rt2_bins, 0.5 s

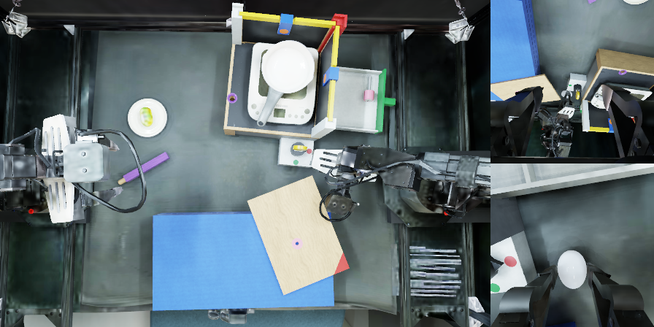R 55 -241 22, 0 1 -100, -24 -97 -1, 37. L 28 215 295, 6 -49 -87, 99 12 0, 63. Camera -4 5 848, 8 -2 -100, 0 -100 2

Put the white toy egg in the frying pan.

0 127 128 145 128 128 128 255 128 128 128 128 128 128 2
